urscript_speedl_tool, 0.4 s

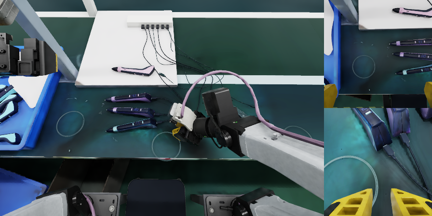R 49 513 182, -65 73 24, 36 2 93, 20. L -280 250 225, 1 88 47, 100 -1 1, 94. Camera 563, 0 89 45, 100 0 0

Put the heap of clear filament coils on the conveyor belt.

speedl(in_tool([-0.001, -0.010, 0.033, -0.01, 0.00, 0.01]), a=5) # right
rq_move(205) # right
speedl(in_tool([0.000, 0.000, 0.000, 0.00, 0.00, 0.00]), a=5) # left
rq_move(0) # left
